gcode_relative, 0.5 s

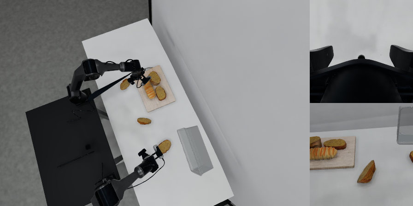R 276 -267 129, -14 -1 -99, -28 96 3, 100. L 411 295 117, -8 10 -99, 90 43 -3, 79. Camera 374 -150 1183, 8 20 -98, 92 -38 0

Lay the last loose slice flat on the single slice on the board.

T1 G91 G1 X50.7 Y8.0 Z-19.2 A0.1 B-2.3 C1.5 S99.8
T2 G91 G1 X0.0 Y0.0 Z0.0 A0.0 B0.0 C0.0 S79.0
